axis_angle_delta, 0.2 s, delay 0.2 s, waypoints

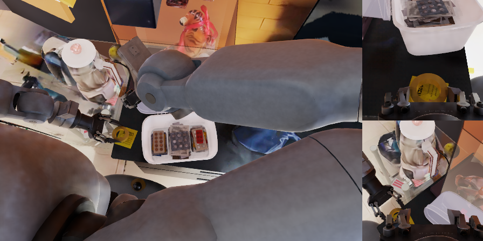R 328 -52 324, 28 42 -86, 83 -56 0, 60. L 275 45 47, 11 -66 -74, -99 -16 0, 60. Camera 60 -241 908, 35 8 -93, 23 -97 0

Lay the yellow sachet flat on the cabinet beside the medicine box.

right position: 6.6 0.3 0.8; rotation: 0.34 -0.27 -0.90 2.9; gripper: 5.2
left position: 0.3 -1.2 -2.2; rotation: -0.99 -0.04 -0.10 0.8; gripper: 5.2
